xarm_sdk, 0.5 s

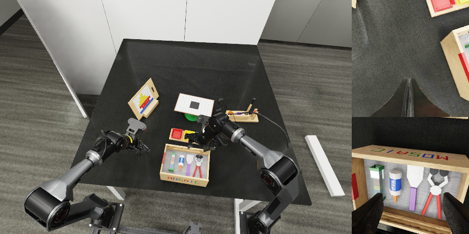R 281 -57 166, -1 26 -96, -2 -96 -26, 70. L 266 206 190, 42 -19 -88, -41 -91 0, 0. Camera -137 33 999, 57 2 -82, 6 -100 2
right.set_servo_cartesian([280.7, -56.9, 165.6, -164.8, 0.6, -1.1])
right.set_gripper_position(557)
left.set_servo_cartesian([266.2, 206.4, 189.5, 179.9, -27.8, -24.3])
left.set_gripper_position(0)

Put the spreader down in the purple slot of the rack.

right.set_servo_cartesian([225.9, -26.8, 112.3, -178.5, 9.0, -5.7])
right.set_gripper_position(568)
left.set_servo_cartesian([266.2, 206.4, 189.4, 179.9, -27.7, -24.3])
